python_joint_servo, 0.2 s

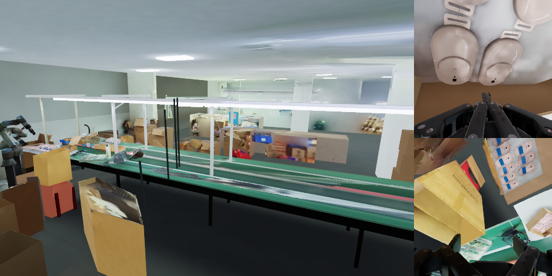R joints 45 -128 110 -96 -72 -41, 369 -370 435, 48 -3 -88, 1 100 -3, 88. L joints 177 -28 52 -84 -128 149, 74 1016 -11, 60 -42 -68, 70 68 19, 0. Camera 822 -4599 1074, 51 83 -20, 85 -52 0
right.servo_j([0.779, -2.230, 1.923, -1.669, -1.248, -0.708])
right.gripper.move(0.088)
left.servo_j([3.081, -0.496, 0.903, -1.464, -2.241, 2.594])
left.gripper.move(0.000)

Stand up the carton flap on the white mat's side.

left.servo_j([3.065, -0.522, 1.021, -1.569, -2.249, 2.577])
